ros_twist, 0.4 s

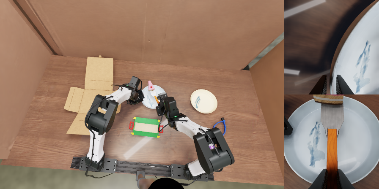R 381 -73 72, 65 31 -69, 43 -90 1, 11. L 418 47 23, 17 -39 -90, 36 -83 43, 12. Camera 17 28 932, 44 2 -90, 8 -100 2

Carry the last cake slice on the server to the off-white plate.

right_twist: {linear: {x: -0.024, y: -0.049, z: 0.060}, angular: {x: 0.03, y: -0.04, z: -0.11}}
right_gripper: {position: 0.000}
left_twist: {linear: {x: 0.004, y: 0.007, z: 0.025}, angular: {x: -0.01, y: 0.00, z: 0.00}}
left_gripper: {position: 0.034}
